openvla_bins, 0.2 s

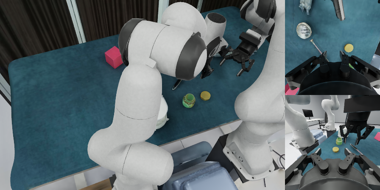R 407 -119 1195, -64 76 -8, -73 -57 39, 85. L 271 -111 1213, 0 53 85, 44 76 -47, 47. Camera 1055, 0 -55 -84

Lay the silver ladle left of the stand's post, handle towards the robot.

128 128 128 128 128 128 255 120 112 136 129 114 106 141
